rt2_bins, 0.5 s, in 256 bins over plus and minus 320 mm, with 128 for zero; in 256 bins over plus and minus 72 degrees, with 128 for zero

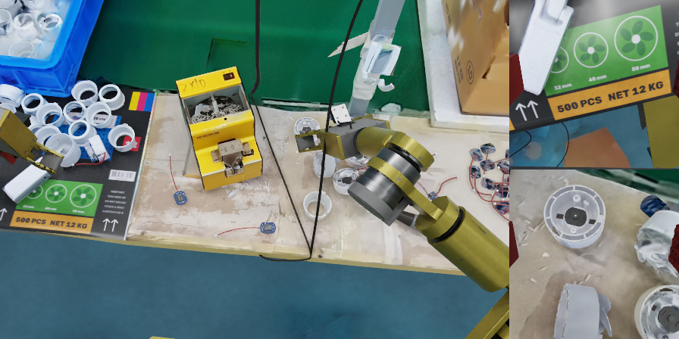R 604 -125 77, 55 26 -79, 42 -91 0, 83. L 445 391 120, 7 -4 -100, -24 -97 2, 83. Camera 68 -45 947, 45 5 -89, 11 -99 0

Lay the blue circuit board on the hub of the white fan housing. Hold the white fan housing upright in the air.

0 128 128 128 128 128 128 0 145 85 123 123 113 62 0
